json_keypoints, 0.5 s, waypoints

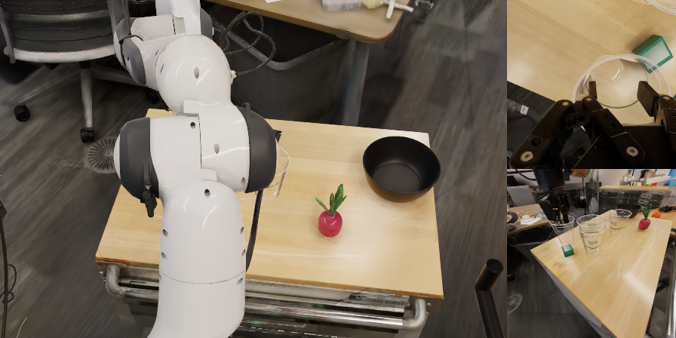R 686 161 89, -1 -1 -100, -47 88 0, 51. Camera -281 -107 1033, 65 8 -75, 12 -99 0
{"arm": {"points": [688.0, 162.5, 209.4, 702.9, 130.2, 89.5, 669.8, 192.8, 89.4]}}

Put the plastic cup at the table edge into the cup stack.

{"arm": {"points": [691.4, 164.3, 201.9, 707.7, 132.8, 81.9, 674.6, 195.5, 81.9]}}
